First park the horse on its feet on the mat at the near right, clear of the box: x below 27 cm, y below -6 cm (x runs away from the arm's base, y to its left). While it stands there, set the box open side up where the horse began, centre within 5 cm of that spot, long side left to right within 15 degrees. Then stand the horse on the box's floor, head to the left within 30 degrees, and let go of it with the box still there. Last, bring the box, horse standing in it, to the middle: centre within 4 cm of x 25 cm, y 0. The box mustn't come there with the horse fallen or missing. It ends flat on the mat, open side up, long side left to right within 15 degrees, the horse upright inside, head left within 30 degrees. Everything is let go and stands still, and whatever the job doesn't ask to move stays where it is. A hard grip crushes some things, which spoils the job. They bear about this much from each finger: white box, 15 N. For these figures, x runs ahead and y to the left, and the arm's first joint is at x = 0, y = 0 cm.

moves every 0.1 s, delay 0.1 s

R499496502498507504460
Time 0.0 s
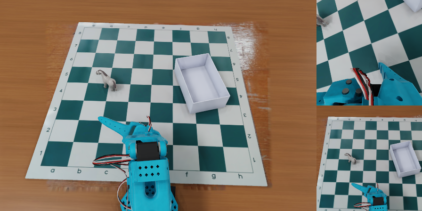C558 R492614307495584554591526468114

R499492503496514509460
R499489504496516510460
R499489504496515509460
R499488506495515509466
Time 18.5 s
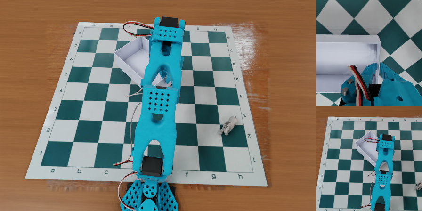C558 R502607340499600503569503428002

R469502495497481499500
R478502496499482499500
R484502496499483500500
R486503497499482500500
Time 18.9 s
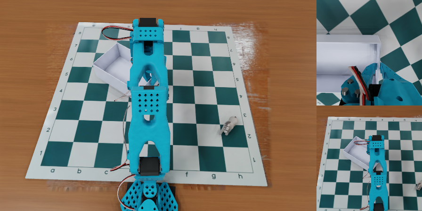C558 R492608337499600499584500445002

R489504497499482500500
R489505496499482500500
R489506496499482500500
R489506497500481500500
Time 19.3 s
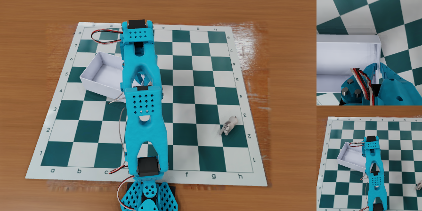C558 R488609336500600498595500468002

R492508498499483500500
R496509498499486500500
R497510498499488500500
R498511498498493500500
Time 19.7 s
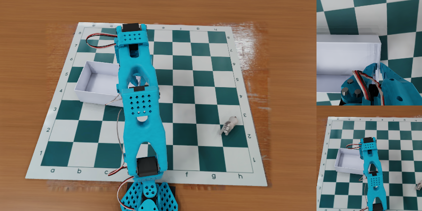C558 R485611336500600499599500488002

R498510499499496500500
R499510499499497500500
R499508498499498500514
R499505499499498500505
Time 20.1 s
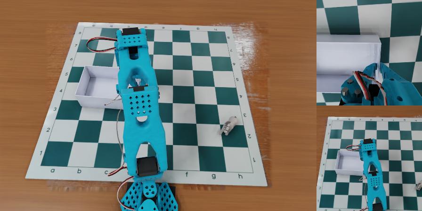C558 R485613336500600499600500492003

R499504499
R499503499
R499503498
R499503498
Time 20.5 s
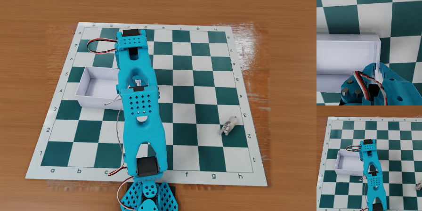C558 R485613336500600499600500492003

R499502500
hold
hold
hold
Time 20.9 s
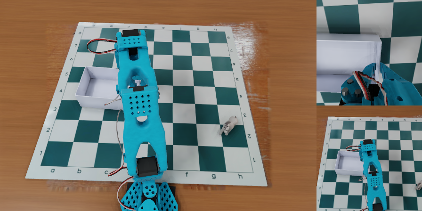C558 R485614335500600498600500493003

hold
hold
R503499499500500500521
R508497498499501500521
R506488499499501500515
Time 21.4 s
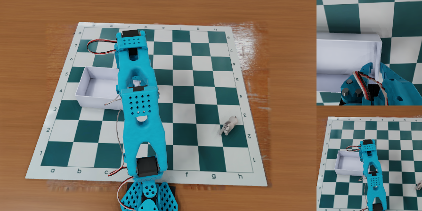C558 R485614335500600498600500495015

R504480499
R507473500503506501515
R510471499506510501514
R522477494504511501510
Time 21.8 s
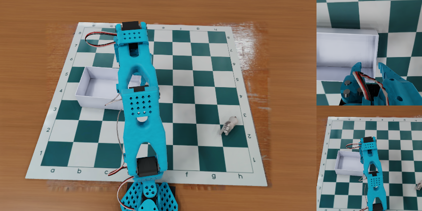C558 R486607334500600498600500493032

R532488487498510501500
R523496489496507500500
R520498490498507501500
R527499488498509501500
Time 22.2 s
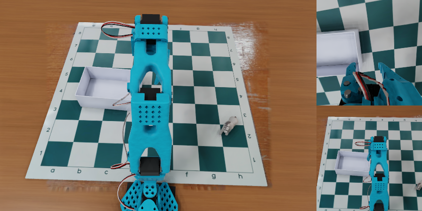C558 R495602332499600501598501482038

R533499487500511501500
R530499487501510501500
R529499487501511501500
R529499487501511501500
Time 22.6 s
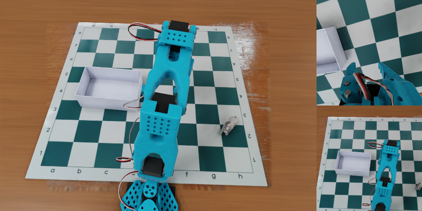C558 R506602327498600499595502470038

R529499487501511501500
R528499487501510500500
R524499489501510500500
R522499491501511500500
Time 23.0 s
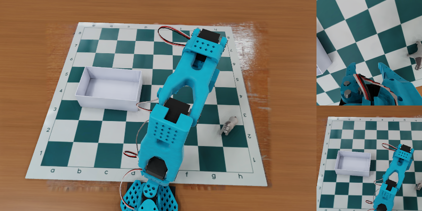C558 R517602322497600500591503458038

R518499492501511500500
R514499494501512500500
R513499495501512500500
R513498495501512499500
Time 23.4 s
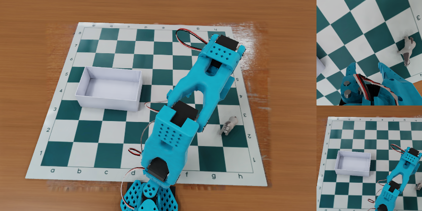C558 R523602319496600501585504447038

R513498495501512499500
R513499495501512499500
R509499497501508500500
R509499497501507500500
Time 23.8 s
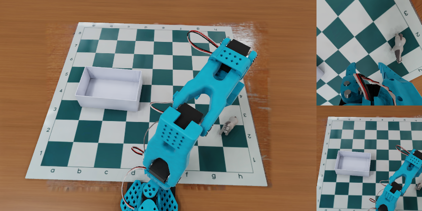C558 R527602318496600501578504437038

R510498497501509499500
R510499496501509500500
R508499496500508500500
R509498495500509500500
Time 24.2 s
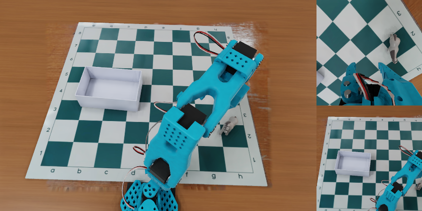C558 R529602317496600502573504432038

R509498495500509500500
R507499496501507500500
R504499497500504500500
R503499498500503500500
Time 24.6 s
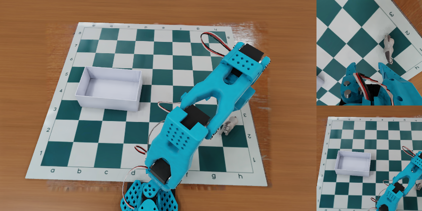C558 R532602316497600503568504427038

R502499498500503500500
R502499498500503500500
R503499498500503500500
R502499499
hold
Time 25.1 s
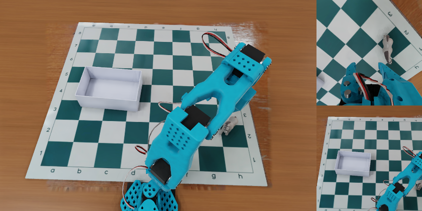C558 R532602316497600504567504426038

hold
hold
R508500495
R516500491499499501500
R522505490500498500500
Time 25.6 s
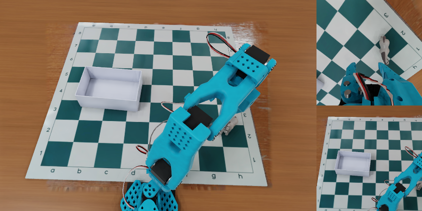C558 R535602315497600503565504424038

R525511491
R516520494
R506526499
R497525501
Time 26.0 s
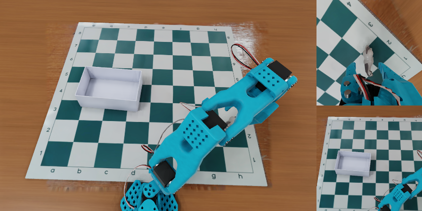C558 R542608312497600504565505424038

R495520504499500501500
R495511504499500501489
R495504504500499500489
R496502505500498500492
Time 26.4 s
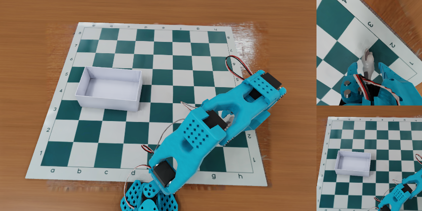C558 R542614312496600503564505424032

R497502503
R499500503501499499473
R498500502500499500473
R498491503501498499481
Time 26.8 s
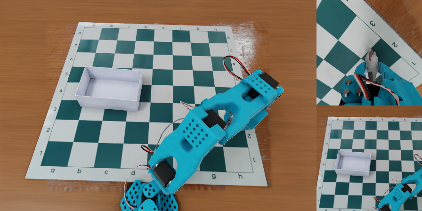C558 R541614312496600503565505424020

R498481503501498499481
R494476503501499499481
R492475505
R493486504
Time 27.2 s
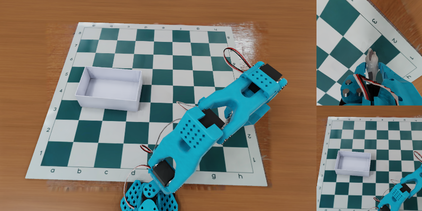C558 R540608313496600502565505424020

R499494503
R499498502
R499499502
R498499501
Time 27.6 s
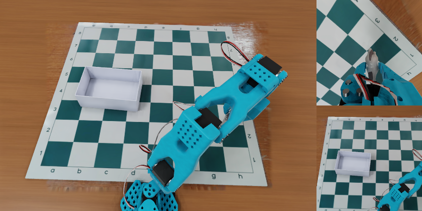C558 R539606313497600503565505424020

R498499501
hold
hold
hold
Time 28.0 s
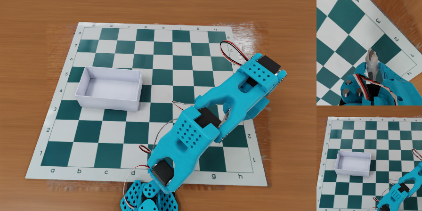C558 R539606314497600504565505425020

R490498504500502500507
R480497509500505500500
R473496510500506500500
R472496509500507500500
